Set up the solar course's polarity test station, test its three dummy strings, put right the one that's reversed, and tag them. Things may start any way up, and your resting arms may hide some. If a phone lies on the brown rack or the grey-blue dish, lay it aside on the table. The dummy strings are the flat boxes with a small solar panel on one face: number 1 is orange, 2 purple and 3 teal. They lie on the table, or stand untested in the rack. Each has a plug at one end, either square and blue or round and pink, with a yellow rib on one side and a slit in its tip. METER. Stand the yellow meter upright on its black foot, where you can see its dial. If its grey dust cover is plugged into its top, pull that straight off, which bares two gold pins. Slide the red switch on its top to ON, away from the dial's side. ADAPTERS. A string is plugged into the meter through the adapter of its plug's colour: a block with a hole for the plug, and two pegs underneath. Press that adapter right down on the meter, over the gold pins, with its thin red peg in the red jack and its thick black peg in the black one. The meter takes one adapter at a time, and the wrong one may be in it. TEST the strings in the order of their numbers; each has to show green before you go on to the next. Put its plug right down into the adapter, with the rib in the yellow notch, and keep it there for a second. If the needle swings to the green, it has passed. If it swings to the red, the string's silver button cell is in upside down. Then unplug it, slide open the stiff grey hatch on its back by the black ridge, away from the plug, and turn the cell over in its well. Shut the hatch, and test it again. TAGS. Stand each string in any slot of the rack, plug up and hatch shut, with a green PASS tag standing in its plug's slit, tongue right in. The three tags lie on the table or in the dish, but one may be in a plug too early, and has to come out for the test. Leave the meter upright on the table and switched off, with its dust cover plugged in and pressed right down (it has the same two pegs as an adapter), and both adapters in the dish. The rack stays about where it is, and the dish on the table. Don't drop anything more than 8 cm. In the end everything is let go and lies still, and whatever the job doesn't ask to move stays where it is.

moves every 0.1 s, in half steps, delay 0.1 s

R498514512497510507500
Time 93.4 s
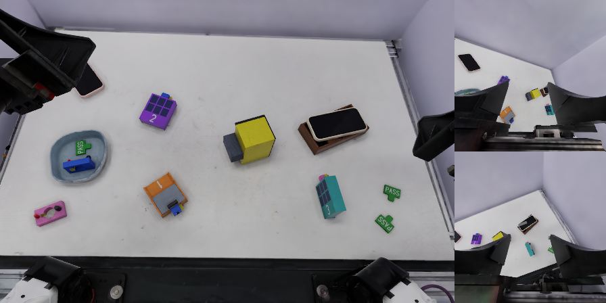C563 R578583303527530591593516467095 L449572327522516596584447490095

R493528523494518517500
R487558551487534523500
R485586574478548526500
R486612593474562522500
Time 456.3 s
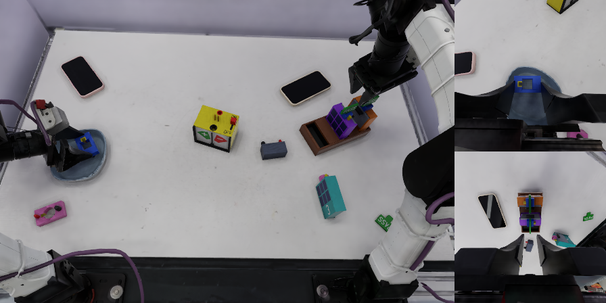C563 R579634356531594513539500408032 L418667338569553549553509416061

L507514488491500501490
L507514488493500502490
L504512489492500504490
L503510493495500502490
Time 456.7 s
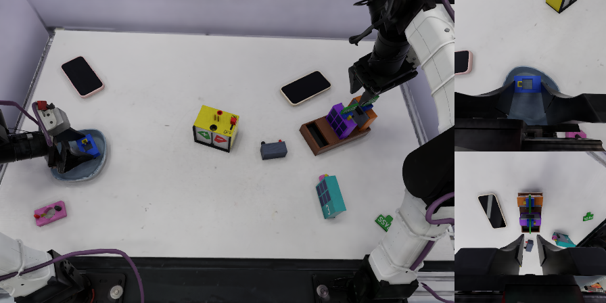C563 R579634356531594513539500408032 L418668337569554548553507415061

L498504499
hold
hold
hold
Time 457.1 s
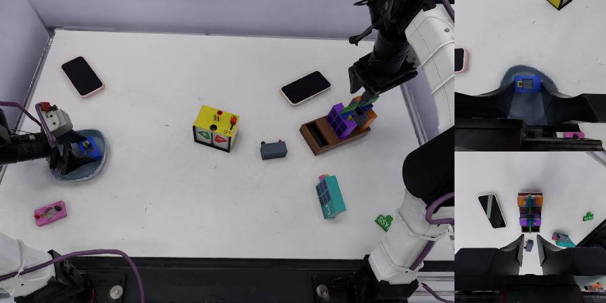C563 R579634356531594513539500408032 L419669336569556547553506415061

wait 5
L499498502500500500530
L499498502500500500530
L499498502500500500528
L499498502
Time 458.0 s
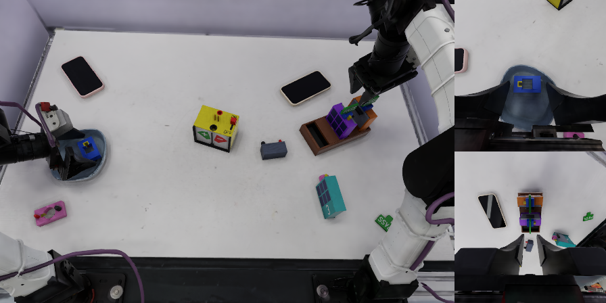C563 R579634356531594513539500408032 L419669336569556547553506415089

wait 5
L501500496
L503500493498502499500
L501486481496502499500
L498472471494504498500
L485452465491502496500
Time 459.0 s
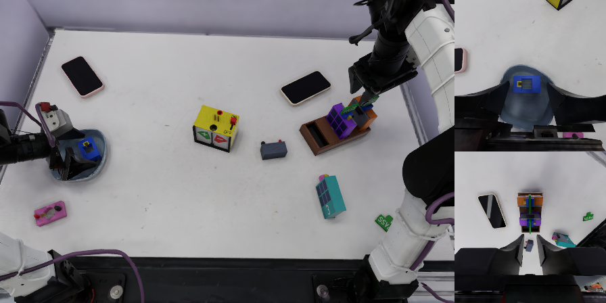C563 R579634356531594513539500408032 L419669336569556546552504415090

L474436460490500498500
L464422442478484500500
L466416419466472504500
L476412388449450511500
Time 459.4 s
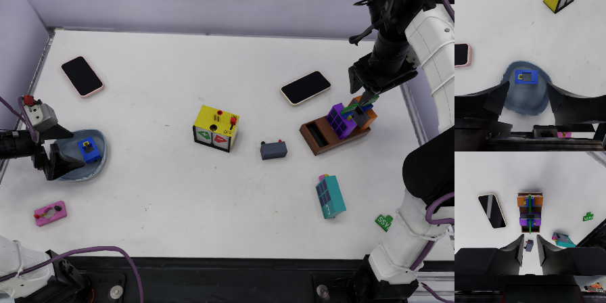C563 R579634356531594513539500408032 L414662332568558545555499417090

L480412371437432515500
L486428360427416518494
L491450353419406517494
L493480359415400515493
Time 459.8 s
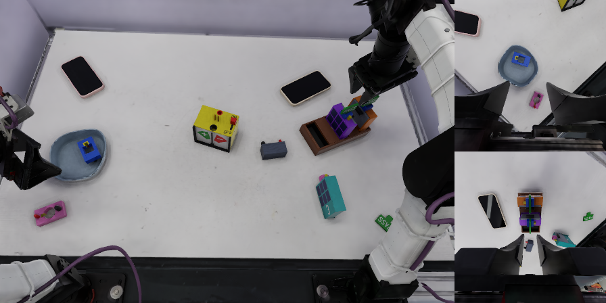C563 R579634356531594513539500408032 L409646318546574549578493438087

L487494369415396515500
L482506389419396517495
L478506404424398521500
L472516427430402523500
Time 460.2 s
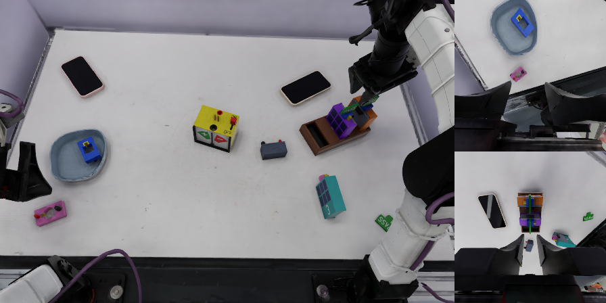C563 R579634356531594513539500408032 L407643300520592533597485483080

L467520445434404527500
L456552481447416527500
L446580512456428526500
L450598526473454520500
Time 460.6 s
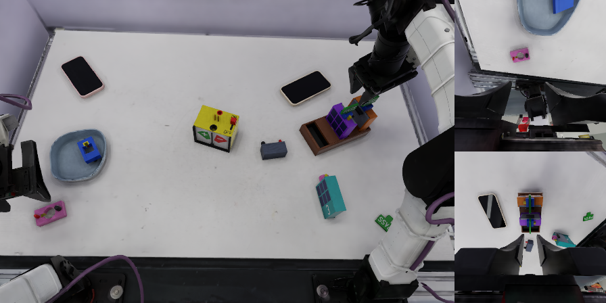C563 R579634356531594513539500408032 L404647294504600506596495526079

L459608530487476512500
L477590511493490508500
L488566498494496504500
L491538495496498505500
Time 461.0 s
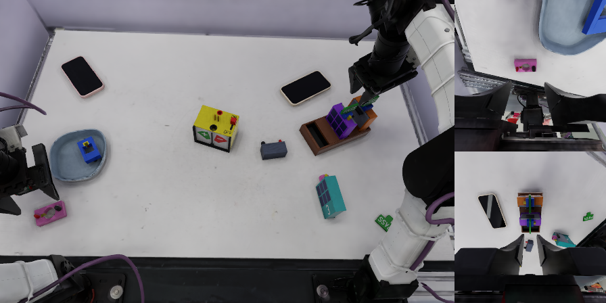C563 R579634356531594513539500408032 L401661297502600495592500538079

L494522493
L495514492
L495512490
L496510488
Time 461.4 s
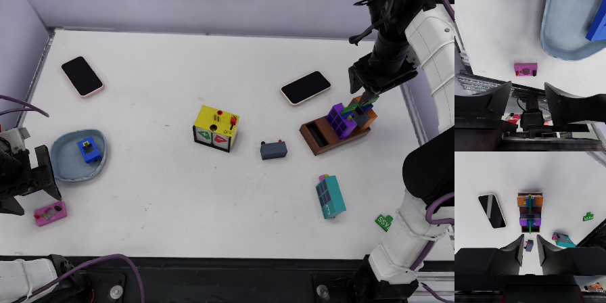C563 R579634356531594513539500408032 L400664297501600495592501539079

L497510486
L498508489
L496504492
hold
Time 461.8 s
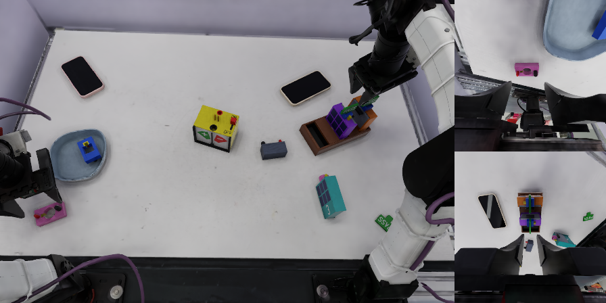C563 R579634356531594513539500408032 L400665296501600493592502539079

hold
hold
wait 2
L498512506504500501500
L494524511506500502500
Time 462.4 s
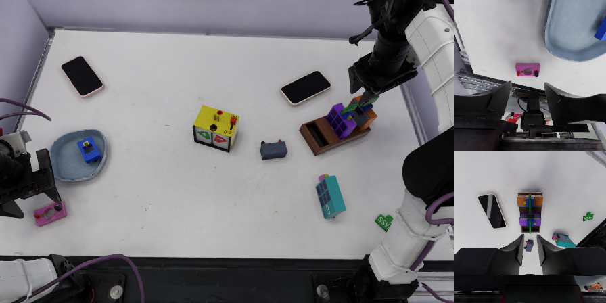C563 R579634356531594513539500408032 L400665296500600493592503539079

L496532509
L496532511
L496532509
L496534509
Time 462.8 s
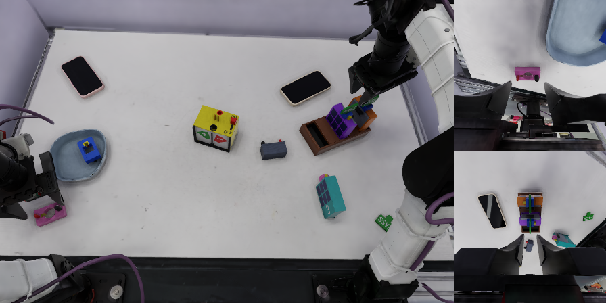C563 R579634356531594513539500408032 L400669296499600495592503539079

L498534506
L498534506
L499530502499500497500
L503526499497500497500
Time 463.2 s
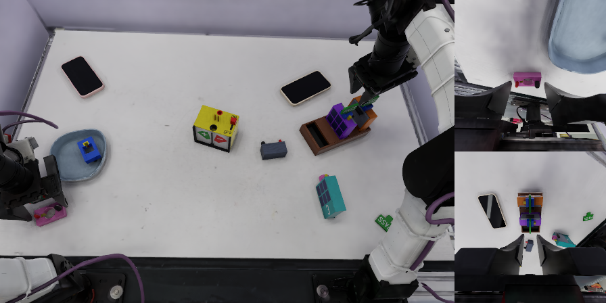C563 R579634356531594513539500408032 L400674296499600495592503539079

L503518499
L502512501
L501508503
L501506503
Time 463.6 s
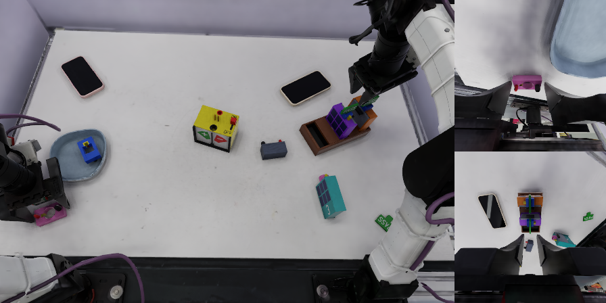C563 R579634356531594513539500408032 L400676296499600494592503539079

L502506501
L502506501
L502504501
hold
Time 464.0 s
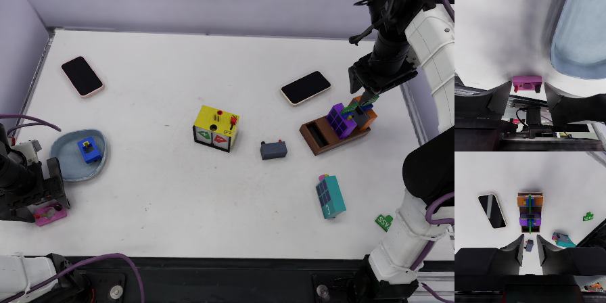C563 R579634356531594513539500408032 L400676296499600493592503539079

L500500500500500500460
L499498502500500500460
L499498502500500500460
L500498500500500500460
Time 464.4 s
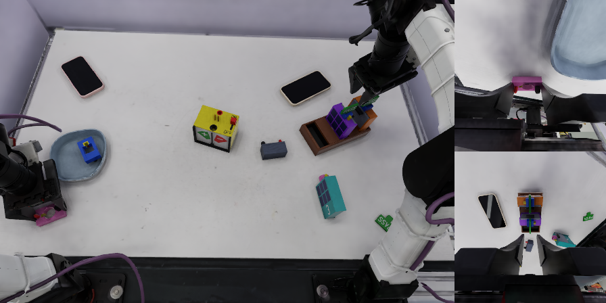C563 R579634356531594513539500408032 L400677296500600493592503539061

L499498502500500500460
L500498500500500500460
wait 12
R482500497496480509500 L505482493496500499490
R464500493491460518500 L508464484493500495490
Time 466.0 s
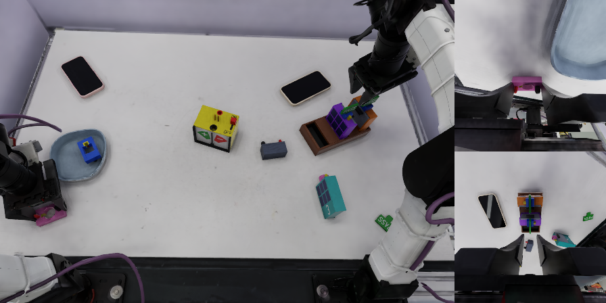C563 R579634356531594513539500408032 L400677296500600493592503539061

R438496488491430531500 L520438493500492494490
R421490483492410540500 L532420501507486492490
R408482478496392545507 L567400521530476488490
R402472476503384548507 L597388536549470484490
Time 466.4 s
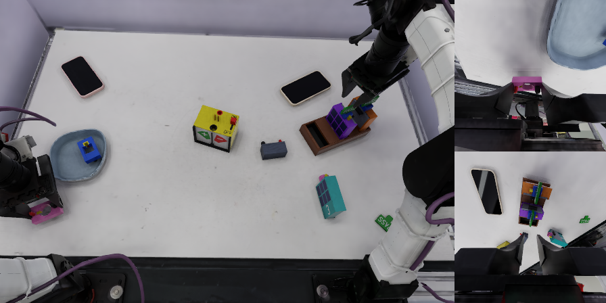C563 R572634354516598513562500421033 L401669297500600495591502542061

R398464475513378550508 L632386547564470473490
R401456474522378551500 L648386555570472462490
R403450474532378552505 L658392557569476447490
R406448478538380553500 L663400561566484437490
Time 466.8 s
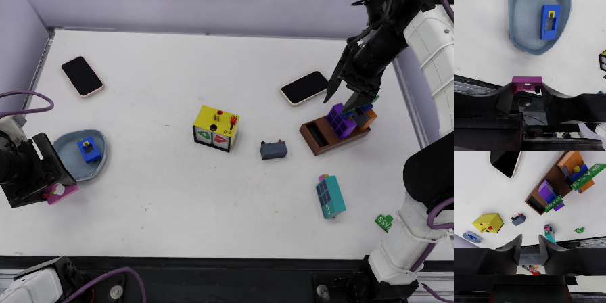C563 R560631348487598513591517462041 L418650305506595529586480548061

R406446478544382553505 L666402564563494428490
R406444478550382555500 L666396569564502421490
R406440478555386557506 L668386569562516414490
R407436476561388559500 L670378566559526411490
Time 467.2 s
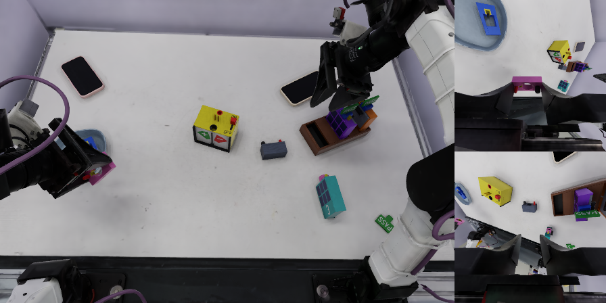C563 R550626342459590512591539514047 L443636312532576556573443536061

R407432474567392561505 L671374558551538408490
R406428471572394563500 L672368549547548409490
R403422468575400567500 L664374540539558414490
R402418465578404570500 L656386533530564419490
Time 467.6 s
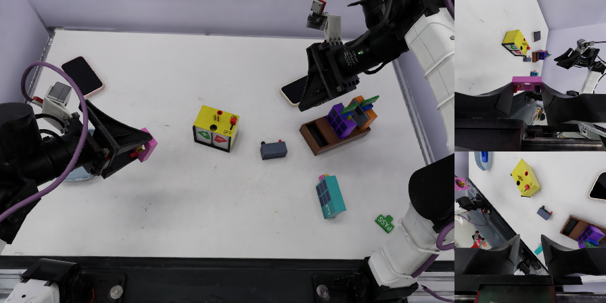C563 R540620338435576507562548562052 L468621319567545560548413512061

R403412462581410573500 L645402524520566429490
R402408459583414576500 L637410515516568435490
R401406461583424576500 L618418510514564445490
R399406462581432575500 L604412513515558454490
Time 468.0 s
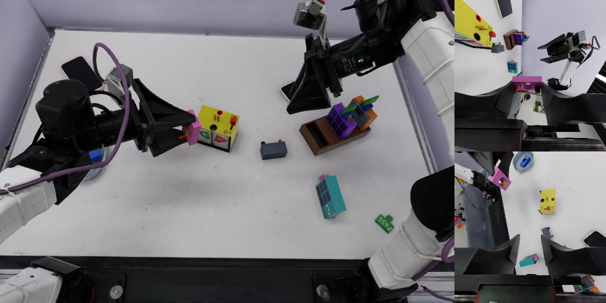C563 R530612333416555497518532593052 L491617325591522536521403507061

R403422462568446564500 L576420514519544467490
R406432467561456555500 L557436508517532477490
R426450470538472540500 L531454497517520483490
R445460471520482531500 L515466493515512489490
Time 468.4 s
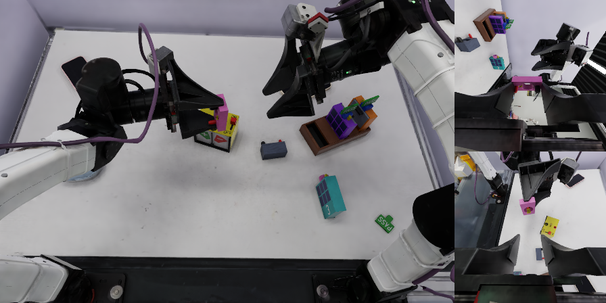C563 R518607327408538487489508599052 L503611328598509518508400505061

R466466483510488525500 L505474491514508492490
R478468490505492521500 L503476493513506494490
R483468494504494518500 L503478493513504494490
R486470493502494518500 L504478495513504494490
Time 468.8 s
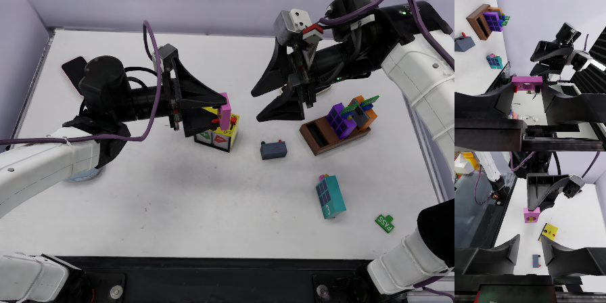C563 R514607326407534486485501599052 L503610328599507515506400504061

R486472491500494517500 L504480495513504494490
R487472489500494517500 L503484497508502496490
R487474489501494515500 L503492499
R491478490500496511500 L500498500
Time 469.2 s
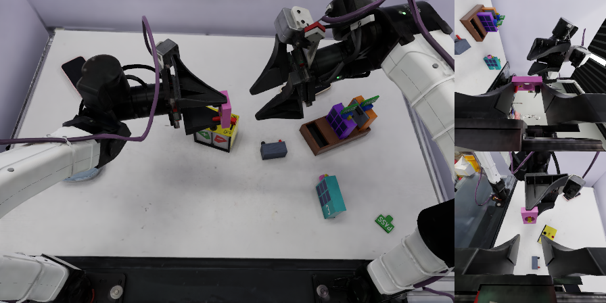C563 R514605326406531485484500599052 L504607327599504514504400499061

R494484493501496509500
R498492495
hold
hold
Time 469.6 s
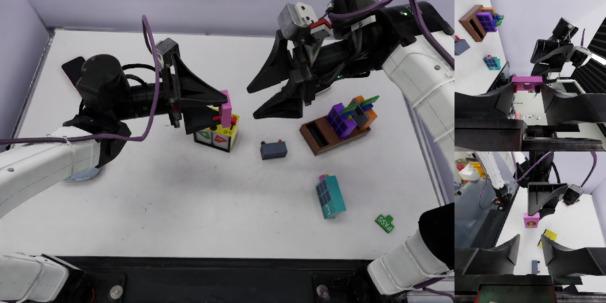C563 R512603324405527483482499598052 L504607327599503514504400498061

R501504503
R501504503
R501504503
hold
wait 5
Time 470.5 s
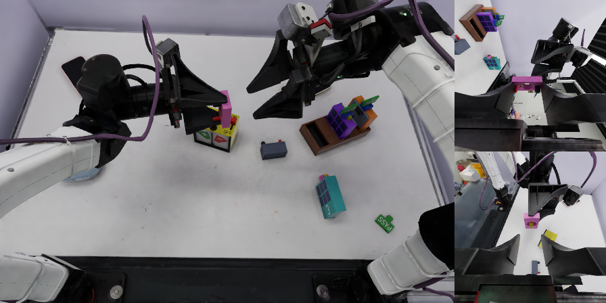C563 R512603324405526483482499598052 L504607327599504514504400499061

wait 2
R492502505
R481502510
R471506508
R464510504498500499500
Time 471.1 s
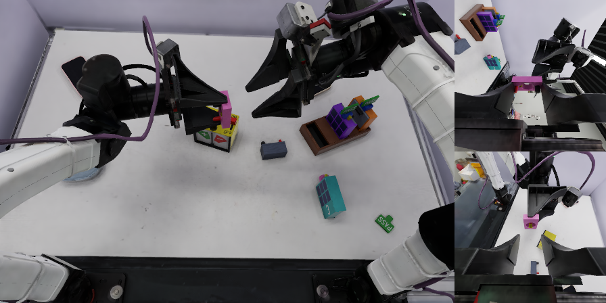C563 R511602325405526483482497598052 L504607327599504514504400499061

R468516499496500499500
R474510496496500499500
R485500499
R491494501
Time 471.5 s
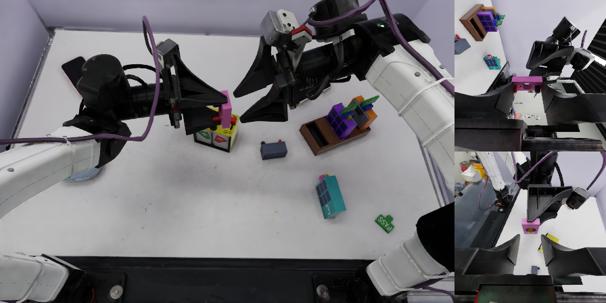C563 R507605324405525480479500598052 L504607327599504514504400499061

R496492505
R498494506
R492496505501504498500
R485496505501506498500
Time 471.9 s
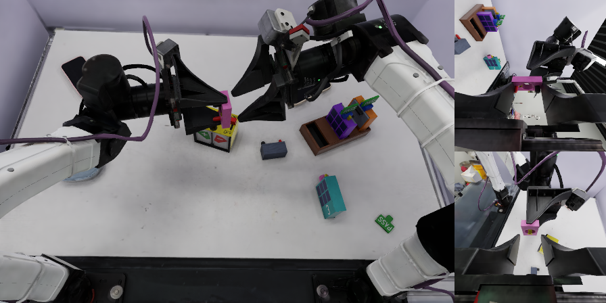C563 R506605324405525480479500598052 L504607327599504514504400499061

R478498502
R475500499
R475500497
R478502496501502496500
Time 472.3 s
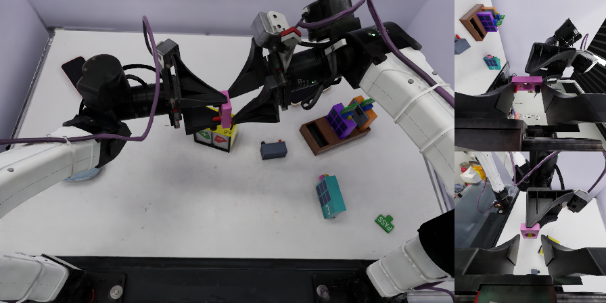C563 R503606324405525480480500598052 L504607327599504514504400499061

R485500499
R490496503
R495496507
R497496507
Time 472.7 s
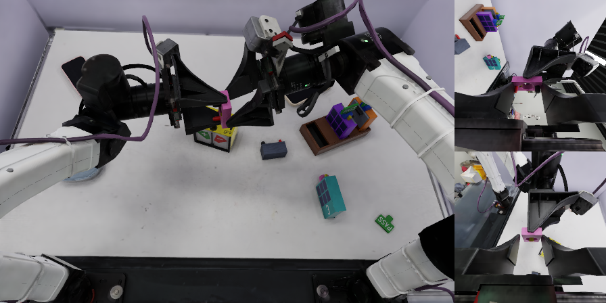C563 R501607322405525479479500598052 L504607327599504514504400499062

R497496507
R497496507
R498496506
R499494504
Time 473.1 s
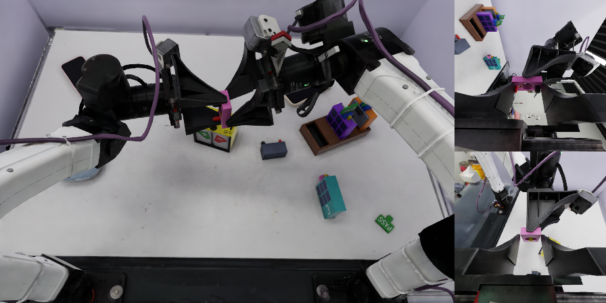C563 R501607323405526480480501598052 L504607327599504514504400499062

R499494504502502501460
R499492502502500501460
R499492502502500501460
R499494502504500501463
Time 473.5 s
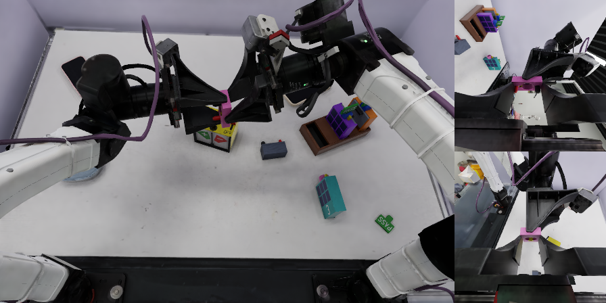C563 R501607323405527481481501598038 L504607327599504514504400499062

R499494502504500501463
R499494502502500501463
R499494502
R499494502
R499496502
L502504501
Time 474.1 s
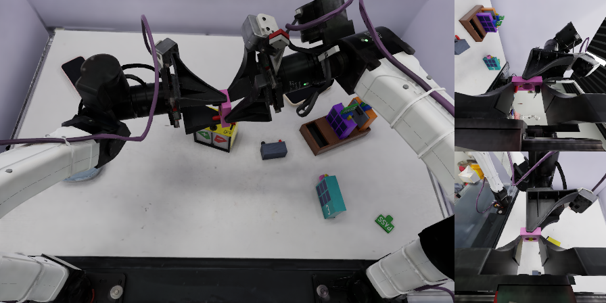C563 R501607323406527481481501598038 L504607327599504514504400499062

L503504499
L502504501
L502504501
L502504501
L502504501
L502504501
L502504501
L500504500
L501504498
L500504500
L500504500
L501504498
L501504498
L501504498500502500517
L500504500500502500517
L501504498500502500516
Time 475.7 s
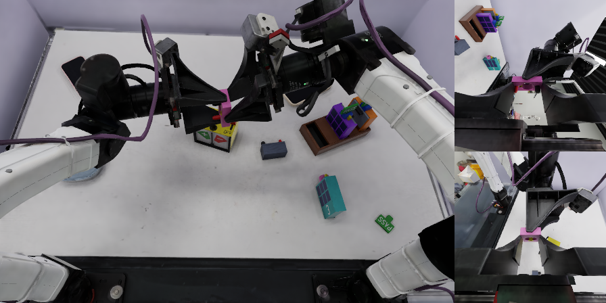C563 R501606323405527482481500598038 L504607327599503514504400499069

R501506496 L499504502
R503512493494500498490
R503512493494500498490
R503512493494500498490
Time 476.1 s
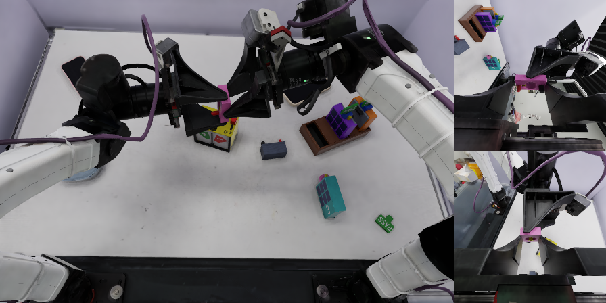C563 R500605324405526482481497598038 L504607327599503514504400498078

R503512493494500500490
R503512493494500500490
R503508493 L500500500
R502502494 L499496497500500500500
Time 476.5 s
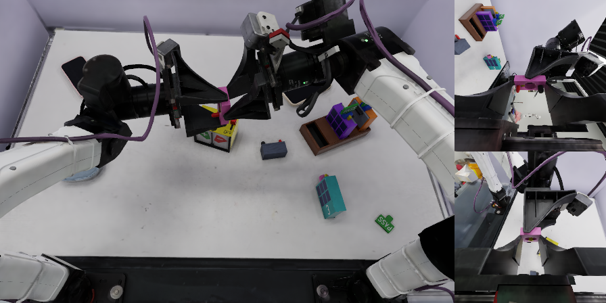C563 R500606324405526482481499598038 L504608327599504513504400498078

R500496494 L482496491500502500500
R500496496 L467494485
R500498496 L448494480
R501496498 L430490480503502499500
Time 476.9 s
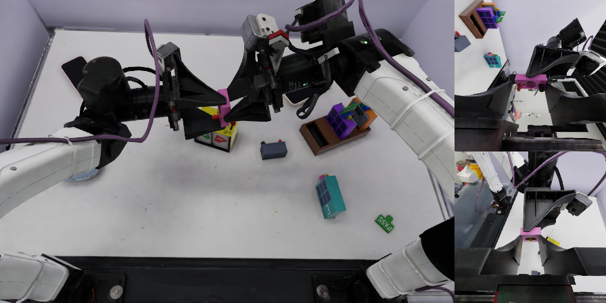C563 R500607323405526482481500598038 L503609326599504511504400500078

R503500499501500498490 L409500492506492507500
R505508498502500494490 L399510503510486512500
R516522497512502479490 L379512538524458533500
R528534500522504463490 L363514568535436549500
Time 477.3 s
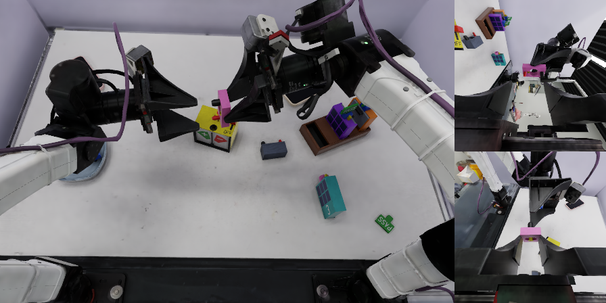C563 R501607323405527482481501598038 L489611327598507518508400499078

R541542509544502440490 L357516574541426569500
R551546517563498423490 L355514574542426582500
R550554525573484408490 L352516547535434594500
R554572533575476398490 L347524522526440602500
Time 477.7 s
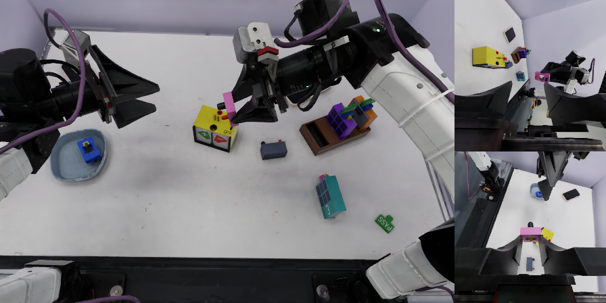C563 R504608323413548490480485597038 L468612338581526552536408489078

R551584547572466393490 L349524488517448603500
R552594556567460389490 L353518464509456602500
R546592564562452386490 L375508451505466589500
R540582570559446388490 L394496445503472578500
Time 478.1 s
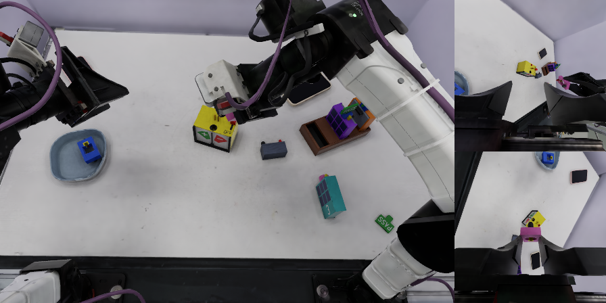C563 R506615328441581502456466583038 L448616339549549572575434495078

R528574574556438391490 L424486457502480556500
R520572578551434391490 L446476467505486538500
R498580585547436398490 L466472483506490524500
R480588588542438405490 L477472493507494515500
